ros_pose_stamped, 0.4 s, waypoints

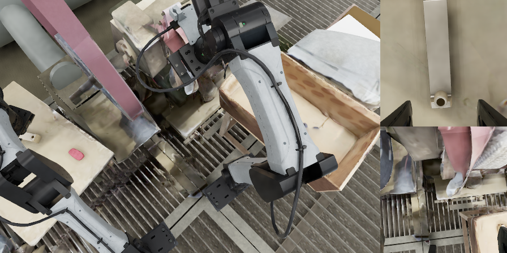R 278 -221 332, 51 -1 -86, 3 -100 3, 98. L 538 283 77, 23 19 -95, 62 -79 -1, 57. Camera -5 -4 821, 29 -20 -94, -60 -80 -1
right_pose: {position: {x: 0.2778, y: -0.2212, z: 0.3316}, orientation: {x: 0.964, y: 0.016, z: 0.264, w: 0.010}}
right_gripper: {position: 0.0982}
left_pose: {position: {x: 0.5380, y: 0.2829, z: 0.0770}, orientation: {x: -0.935, y: -0.322, z: -0.141, w: 0.054}}
left_gripper: {position: 0.0570}

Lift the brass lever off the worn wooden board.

left_pose: {position: {x: 0.5445, y: 0.2903, z: 0.0795}, orientation: {x: -0.929, y: -0.331, z: -0.156, w: 0.058}}
left_gripper: {position: 0.0559}
